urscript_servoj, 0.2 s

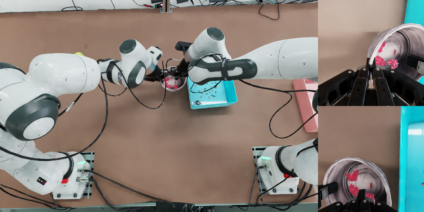R joints 28 22 18 -118 17 151 27, 424 -35 128, -2 34 -94, 4 -94 -34, 2. L joints -33 21 -13 -124 -24 158 -28, 418 47 113, 2 -35 -94, 6 -93 35, 6. Camera -20 55 1069, 30 1 -96, -3 -100 -2
servoj([0.4934, 0.3820, 0.3144, -2.0654, 0.3004, 2.6406, 0.4760]) # right
rq_move(248) # right
servoj([-0.5736, 0.3629, -0.2354, -2.1592, -0.4123, 2.7540, -0.4962]) # left
rq_move(238) # left

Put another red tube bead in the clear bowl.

servoj([0.4933, 0.3780, 0.3118, -2.0731, 0.2999, 2.6445, 0.4762]) # right
rq_move(255) # right
rq_move(254) # left
